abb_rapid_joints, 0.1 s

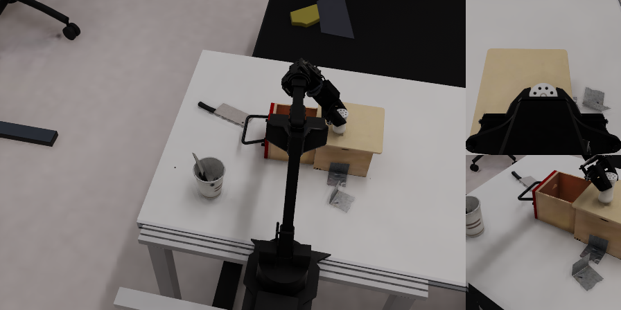R joints 5 24 -5 -43 80 105, 366 -72 153, -4 -68 -73, -100 2 4, 29. Camera -529 -17 1118, 60 13 -79, 21 -98 -1
MoveAbsJ [5.1,23.5,-4.8,-43.3,80.0,105.2], vmax, fine, tool0;
g_MoveTo 29.1;

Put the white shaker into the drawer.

MoveAbsJ [5.0,22.2,-6.8,-42.3,81.2,104.3], vmax, fine, tool0;
g_MoveTo 0.0;
